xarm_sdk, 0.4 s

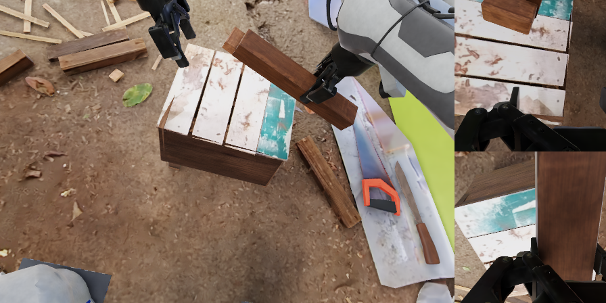R 539 -170 173, -7 20 -98, -96 25 12, 55. L 532 101 200, -17 -53 -83, -97 -5 24, 85. Camera 148 45 732, 34 -11 -93, 19 -97 18
right.set_servo_cartesian([539.2, -169.7, 172.8, 173.1, 10.3, -106.0])
right.set_gripper_position(531)
left.set_servo_cartesian([531.7, 101.4, 199.7, 164.0, -30.7, -78.8])
left.set_gripper_position(820)

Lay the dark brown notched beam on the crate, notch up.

right.set_servo_cartesian([542.1, -164.2, 114.4, 176.1, -0.5, -97.3])
right.set_gripper_position(140)
left.set_servo_cartesian([540.4, 115.4, 185.5, 173.9, -20.3, -89.6])
left.set_gripper_position(823)
